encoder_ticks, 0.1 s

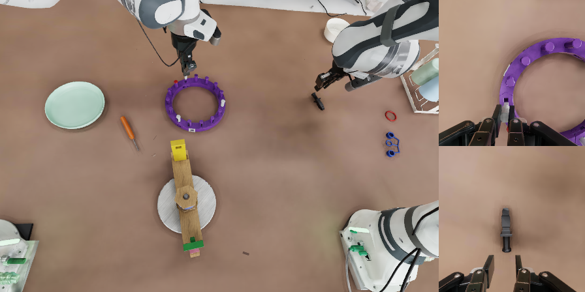R joints 46 15 -35 -140 26 157 145, 506 -456 68, 9 4 -100, -40 92 0, 32. L joints -28 48 -19 -78 16 122 18, 540 38 80, -3 0 -100, -92 -39 3, 13. Camera -3 7 706, 38 -11 -92, -4 -99 10
2567,2215,1648,450,2343,3832,3702,32,1724,2597,1832,1160,2228,3441,2250,13

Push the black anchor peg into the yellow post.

2567,2215,1648,450,2343,3832,3702,31,1726,2595,1833,1150,2231,3452,2247,0
